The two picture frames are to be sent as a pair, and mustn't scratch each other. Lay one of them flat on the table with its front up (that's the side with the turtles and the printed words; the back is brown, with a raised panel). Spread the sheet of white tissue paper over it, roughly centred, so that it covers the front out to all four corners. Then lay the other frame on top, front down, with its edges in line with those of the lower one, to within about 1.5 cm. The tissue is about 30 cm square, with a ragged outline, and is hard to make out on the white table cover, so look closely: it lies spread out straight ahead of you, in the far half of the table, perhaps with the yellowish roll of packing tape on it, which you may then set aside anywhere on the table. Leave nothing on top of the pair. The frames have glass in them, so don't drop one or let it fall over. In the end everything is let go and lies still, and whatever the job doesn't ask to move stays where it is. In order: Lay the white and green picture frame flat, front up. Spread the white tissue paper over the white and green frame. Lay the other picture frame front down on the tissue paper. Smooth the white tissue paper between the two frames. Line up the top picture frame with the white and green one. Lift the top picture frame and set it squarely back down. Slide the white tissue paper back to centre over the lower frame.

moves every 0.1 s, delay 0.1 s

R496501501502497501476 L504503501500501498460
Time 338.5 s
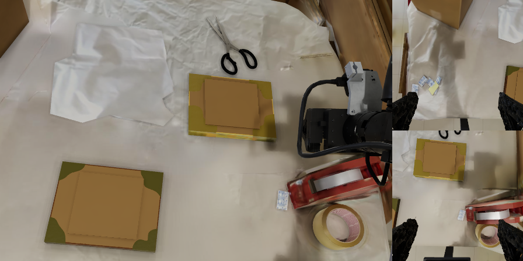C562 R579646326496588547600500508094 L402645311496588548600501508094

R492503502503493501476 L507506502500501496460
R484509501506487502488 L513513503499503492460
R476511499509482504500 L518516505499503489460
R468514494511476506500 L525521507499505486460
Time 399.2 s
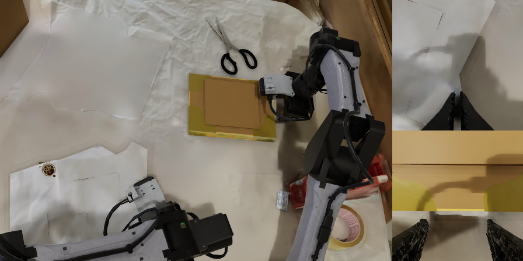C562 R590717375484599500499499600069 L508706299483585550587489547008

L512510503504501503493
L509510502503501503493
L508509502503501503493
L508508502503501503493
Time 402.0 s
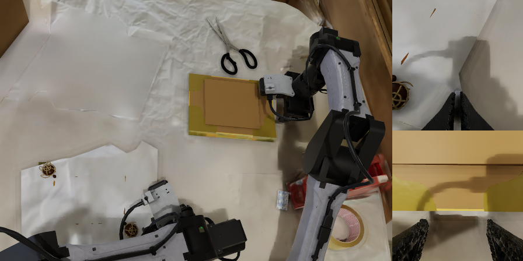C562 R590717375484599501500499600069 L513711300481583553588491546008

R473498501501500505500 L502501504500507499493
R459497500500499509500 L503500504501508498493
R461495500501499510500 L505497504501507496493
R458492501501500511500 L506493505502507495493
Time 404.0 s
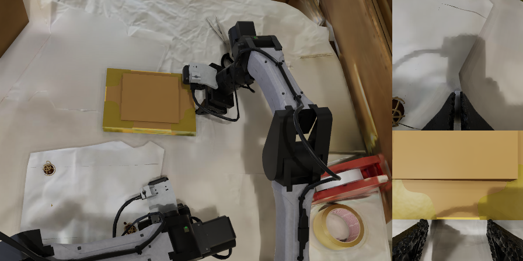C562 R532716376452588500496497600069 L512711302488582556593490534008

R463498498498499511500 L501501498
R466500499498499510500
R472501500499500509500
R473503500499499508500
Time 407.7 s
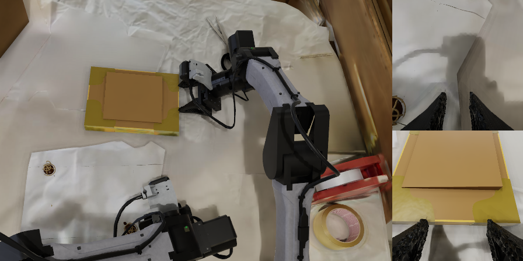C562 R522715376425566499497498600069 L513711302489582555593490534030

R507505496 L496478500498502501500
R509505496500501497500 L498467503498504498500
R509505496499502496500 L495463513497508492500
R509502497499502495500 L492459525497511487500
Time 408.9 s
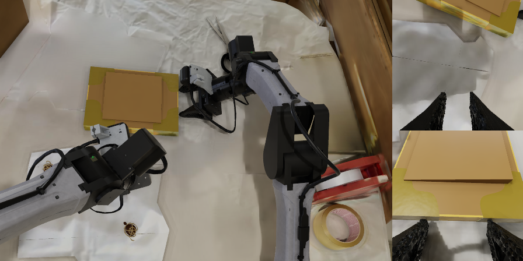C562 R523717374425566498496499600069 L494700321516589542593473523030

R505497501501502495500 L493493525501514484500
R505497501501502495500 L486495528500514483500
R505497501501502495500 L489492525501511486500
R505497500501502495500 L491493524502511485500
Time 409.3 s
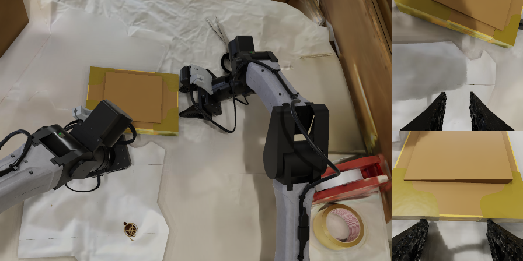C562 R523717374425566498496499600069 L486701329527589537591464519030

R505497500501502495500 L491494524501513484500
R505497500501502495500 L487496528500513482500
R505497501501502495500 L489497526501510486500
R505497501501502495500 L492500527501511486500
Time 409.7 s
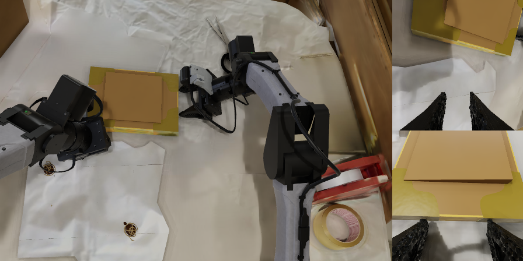C562 R523717374425566498496499600069 L478700336539587532588455517030

R505497501501502495500 L492501527499513485500
R506497501501502494500 L486503530498513484500
R505497500500502494500 L486504522498510487500
R505497501501502494500 L487505517497510487500
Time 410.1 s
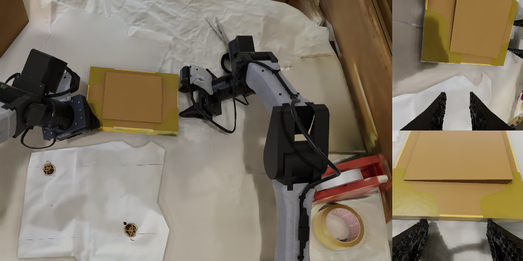C562 R523717374425566498496499600069 L471699346550582528583445514030

R505497501501502495500 L488505517496512486500
R505497501501502495500 L484505525495512485500
R505497501501502495500 L485506519496509487500
R505497501501502494500 L486509517496508487500
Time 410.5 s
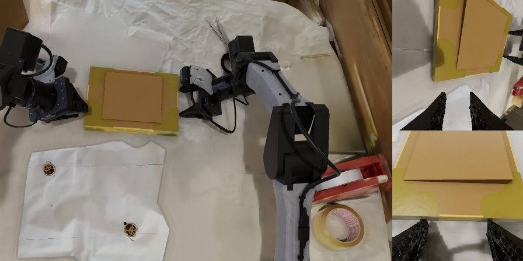C562 R523717374425566498496499600069 L464700355559578523578438511030

R505497501501502494500 L490511517495509487500
R505497501501502495500 L491512522496509486500
R505497501501502495500 L491518522497508487500
R505497501501502494500 L493521516496506488500
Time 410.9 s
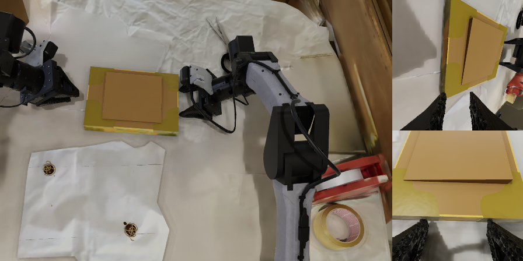C562 R523717374425566498496499600069 L459701364566573519573432510030

R505497501501502494500 L499521513497506489500
R505497501501502495500 L504516507498505491500
R506497501501502495500 L505515505498505491500
R505497501501502495500 L505514505498504492500
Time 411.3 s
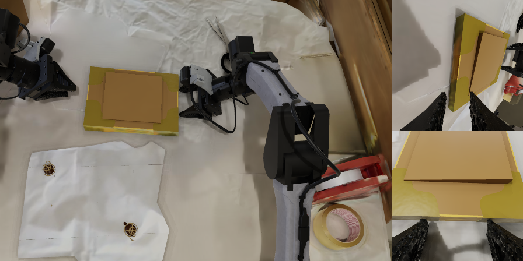C562 R523717374425566498496499600069 L457706369570570515570429510030

R505497501501502494500 L504516508499504492500
R505497501501502494500 L503518505498503493500
R505497501501502495500 L503517503498503493500
R505497501501502495500 L502514501499502493500
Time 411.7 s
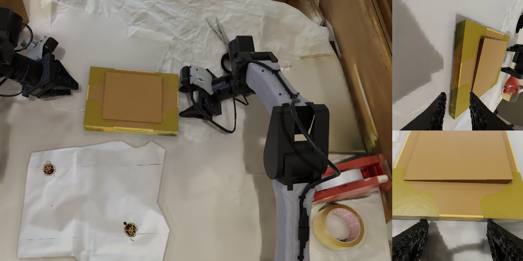C562 R523717374425566498496499600069 L458709372571569514568427509030

R505497501501502494500 L502512503500502494500
R505497501501502494500 L501512505500502494500
R506497501501502495500 L501514507500502494500
R506497501501502495500 L501514504500502494500
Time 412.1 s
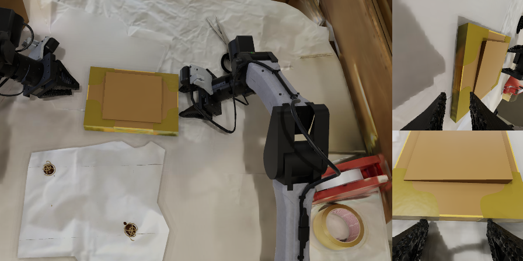C562 R523717374425566498496499600069 L458710373572568514568427509030

R505497501501502495500 L501513500499502494500
R505497501501502495500 L502511498499502494500
R505497501501502494500 L502510498499502494500
R505497501501502494500 L502510499499502494500
R505497501501502495500 L502511499499502494500
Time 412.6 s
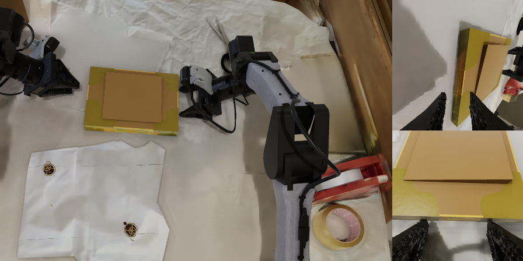C562 R523717374425566498496499600069 L458711374572568514567426508030

R506497501501502495500 L501510499499502495500
R505497501501502495500 L501507500500502497500
R505497501501502494500
R505497501501502494500 L501497501
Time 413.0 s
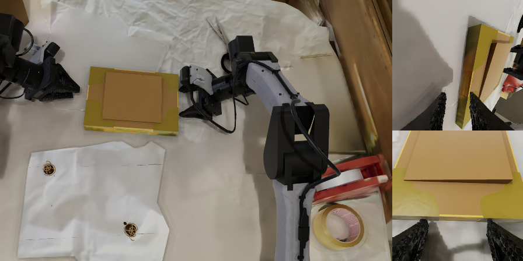C562 R523717374425566498496499600069 L458714373575565511564424509030

R505497501501502495500 L501496502
R505497501501502495500 L500496502
R505497501501502494500 L500497502
R505497501501502494500 L500498501
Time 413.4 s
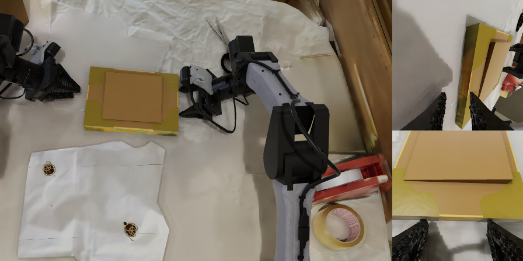C562 R523717374425566498496499600069 L459714373576564511564423508030

R505497501501502495500
R506497501501502495500
R505497501501502494500
R502497501501502495500 L501502500500500500471
R498497501501502495500 L502503501500500500471
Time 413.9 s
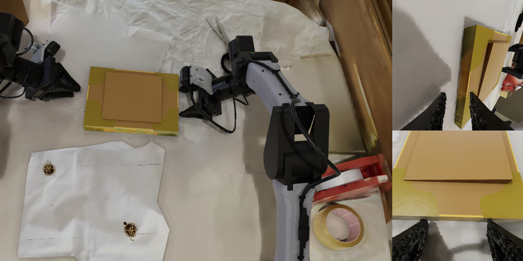C562 R523717374425566498496499600069 L459713374576564512564423508021

R499497501501502495500 L505507500500500500489
R499497500500502494500 L508511500
R499496499500501494500 L511513500499501500500
R500496499501501495500 L511514499498502500500
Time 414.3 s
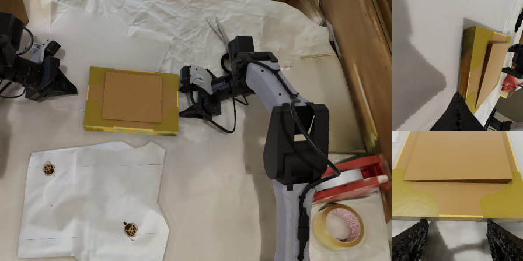C562 R523717374425566498497499600069 L459713374576564512564423507000

R500496500501501495500 L514514498498502500500
R500496501502501495500 L517510498498503500500
R500496500501501495500 L516506498
R500496500501501495500 L515504499
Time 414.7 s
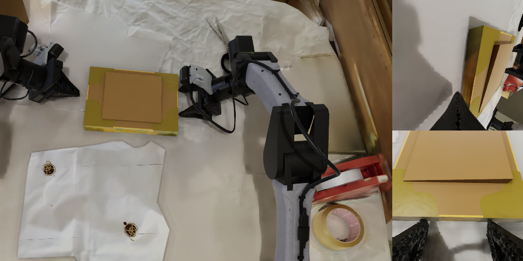C562 R523717374425566498497500600069 L460716374576564511564423507000

R500496500501501495500 L512505498
R497495500502501495500 L512504497499502500500
R495494500502500496500 L514504497
R494494499502500497500 L515503497499502499500
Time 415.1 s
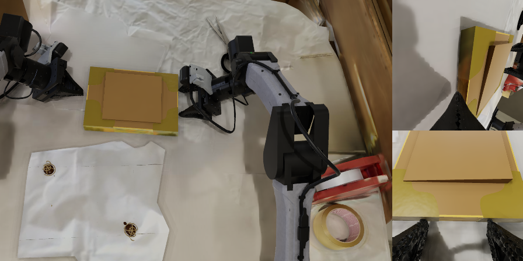C562 R522717374425566498497500600069 L462716375576564511564423505000

R493493498501499497500 L515503496498502498500
R494494498501500496500 L513503496498502498500
R495494498501500496500 L510503497
R495494499502500497500 L510503497
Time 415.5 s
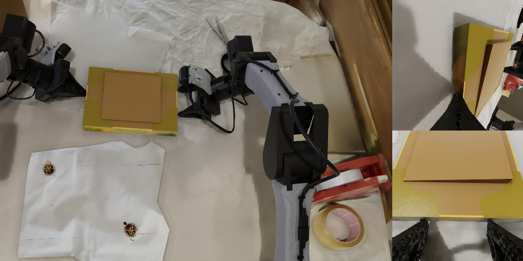C562 R522717374425566498497499600069 L464715374576564510564423504000

R495494499502500497500 L510503497
R495494499501500496500 L510503497
R495494498501500496500 L510503497
R495494498501500496500 L510503497
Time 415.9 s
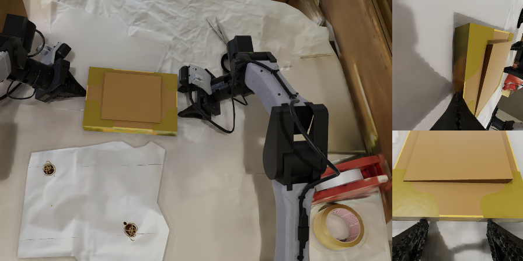C562 R522717374425566498497499600069 L464716374576564510564423505000

R495494499502500497500 L510502497
R495494499501500497500 L509502497
R495494498501500496500 L509501497
R495494498501500496500 L509501497
R495494499501500497500 L509501497
R495494499502500497500 L508501497
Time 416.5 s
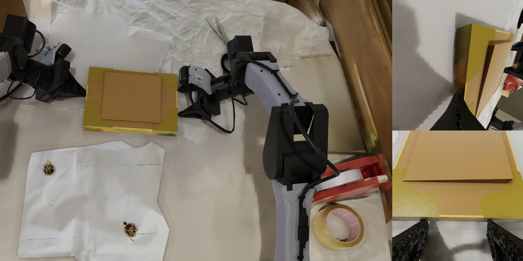C562 R522717374425566498497499600069 L464716374577564509563423505000

R495494499502500496500 L508501497
R495494499501500496500 L508501497
R495494498501500496500 L508500497
R495494498501500496500 L508500497
R495494499502500497500 L507500497
R495494499502500496500 L507500498
R495494498501500496500 L507500498
R495494498501500496500 L507500497
R495494498501500496500 L507500497
R495494498501500496500 L507500497
R495494498501500497500 L507500498
R495494499502500497500 L504502499500501500500
R495494499502500497500 L501505500499500501500
R495494498501500496500 L501505500
R495494498501500496500 L503505499
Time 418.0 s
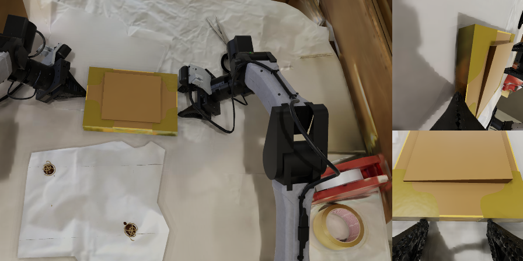C562 R522717374425566498497500600069 L464717374577564509563423506000

R495494498501500496500 L505503499
R495494498501500497500 L506501500501501502500
R494494498501500497500 L508500500
R494494498501500497500 L511499499501502501500
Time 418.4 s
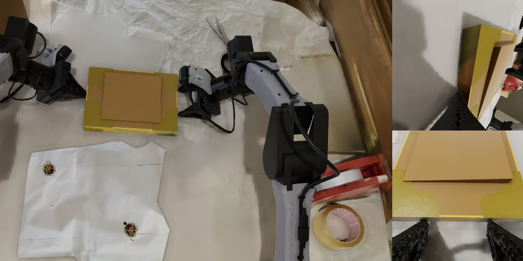C562 R522717374425566498497500600069 L464718374577564509563423507000

R495494498501500496500 L513497498501503500500
R495494498501500496500 L514497498502503500500
R495494498501500497500 L513497498502503500500
R494494498502500497500 L513497498502503500500
R494494498502500497500 L513497498502503500500
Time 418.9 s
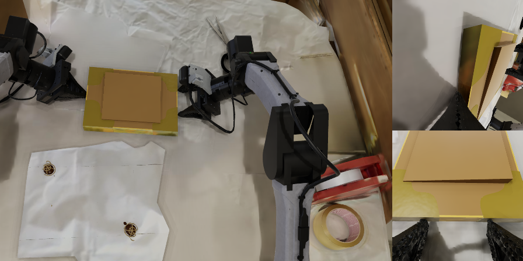C562 R522717374425566498497500600069 L464718374577564508563423508000

R495494498501499496500 L513497498502503500500
R495494498501499496500 L513497498502503500500
R495494498501499497500 L513497498502503500500
R494494499502499497500 L513497498502503500500
R494494499502499497500 L513497498502503500500
R494494499502499497500 L513497498502503500500
R494494499502499497500 L513497498502503500500
R494494499502499497500 L513497498502503500500
R494494499502499497500 L513497498502503500500
R494494499502499497500 L513497498502503500500
R495494499502500496500 L506497500503502501500
R495494499502500496500 L499498502503500502500
R495494499502500496500 L498497499503500501500
R495494499501500496500 L497497496504500501500
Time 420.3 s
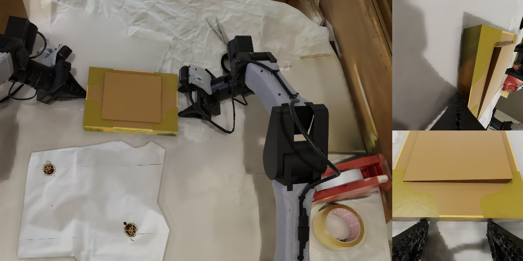C562 R522717374425566498497499600069 L464718374577564508563423508000

R495494498501500496500 L497497491503501502500
R495494498501500496500 L497498485
R495494499501500496500 L500498486500501503500
R495494499501500496500 L502498485498502503500
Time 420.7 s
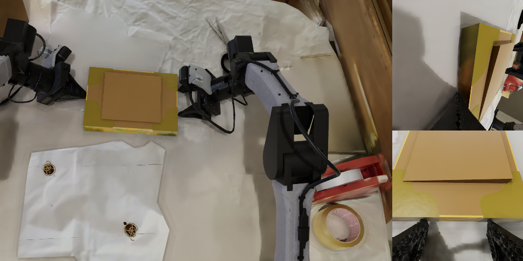C562 R522717374425566498497499600069 L464718374577562511562422504000

R495494500502500496500 L506497489498503502500
R495494500502500496500 L510496489498503501500
R489493498502499498500 L515494488498504500500
R484492497502498499500 L519492487498505498500
R478489494502497501500 L526489485499507497500
R473486492502495503500 L532486484499508495500
R469482491502495504500 L536481483500510493500
R464477490502494506500 L541477482501511491500
R464472490503494507500 L541471482501511490500
R463467490503493508500 L542466483502511489500
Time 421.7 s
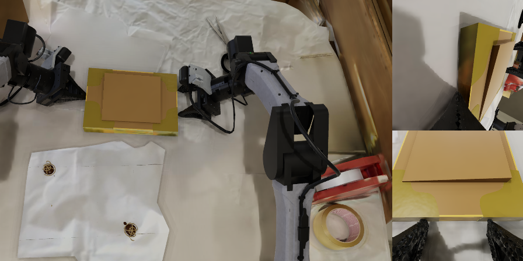C562 R522717374425566498497499600069 L464718373577563511563422504000

R463462488503493508500 L541460481502511489500
R463456486503493508500 L540454478502511489500
R463450485504493508500 L539449476502511489500
R462444483504494508500 L538443474502511489500
R462445484504494509500 L538443475502511489500
R461445485504494510500 L537444476503511489500
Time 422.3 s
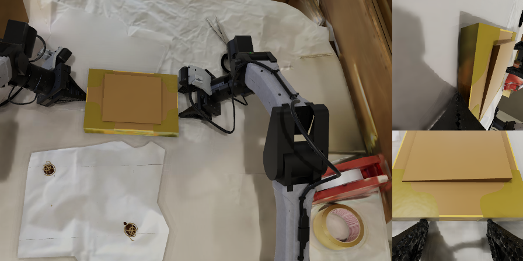C562 R523717373426568498496499600069 L464717372577563510563422505000

R460439486504494512500 L536441477504510489500
R459439487504494512500 L536443478504510489500
R459439487504494513500 L535445479504510489500
R459439488504494514500 L535449480503510489500
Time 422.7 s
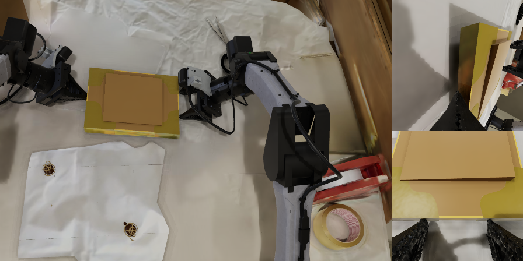C562 R523717372428570497496500600069 L465714372577563510563422504000

R458439488504494514500 L534453480503510489500
R458439488504494514500 L534454480503510489500
R458439489504494514500 L534453481503510489500
R458439489504494514500 L534453481503510489500
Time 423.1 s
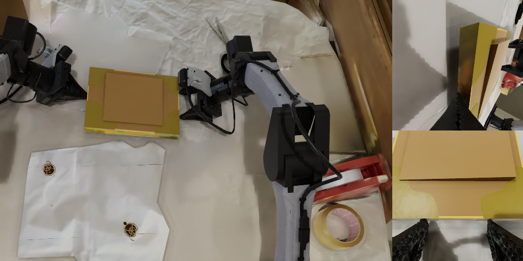C562 R523717372429570497496500600069 L465714371577563509563422504000

R458439489504494515500 L534453481503509489500
R458439489505494515500 L534453482503509488500
R458439489504494515500 L534453482504509488500
R458439489504494515500 L534453482504509488500
R458439489504494515500 L534453482503509489500
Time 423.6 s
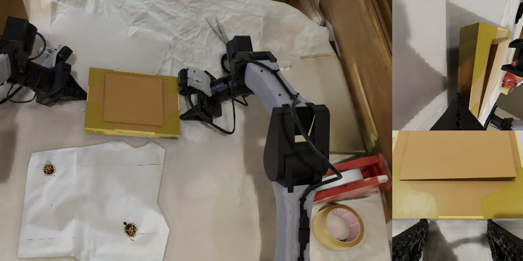C562 R523717372429570497496500600069 L465714371577563509563423504000

R458439490504494515500 L534452483504509488500
R500500500500500500500 L500500500500500500500
hold
R497498499 L502498499
R497497499 L503495499
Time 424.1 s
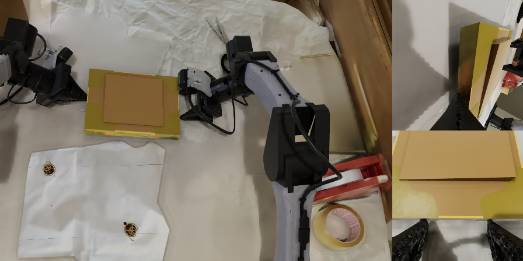C562 R523717372429570497495500600069 L465715370577563508563423505000

R497497499 L503492499
R497497499 L503491499
R497497499 L503491499
R497497499 L503492500
R497497499 L503493501
R497497499 L502496500
R497497499 L502499500
R498497499 L499500499
R500496498 L495501497
R502495498 L491500497
R505494498 L488499497
R505494498 L488498497
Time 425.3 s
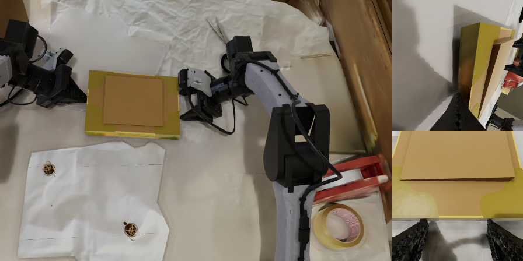C562 R523717372429570497495499600069 L465716370577564508563423505000

R506493499 L488497495
R507491499 L488495493
R508491499 L488494492502499499500
R507490500 L488489494503499499500
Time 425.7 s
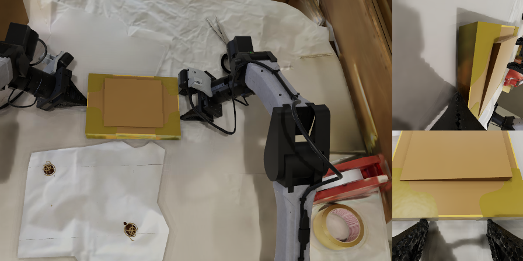C562 R524717372428570497494499600069 L465718368578563506563422506000

R506489501 L487486495504499501500
R506489501 L486486499504499502500
R505489501 L485486502505499502500
R505489501 L485486504505498503500
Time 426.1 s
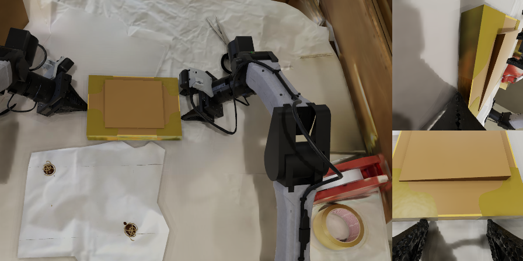C562 R524717372428570496494499600069 L466718365579561504561421507000

R505489501 L485486504506498503500
R505489501 L485486504506498503500
R505489501 L485486504506498503500
R504489501 L484488507506498503500
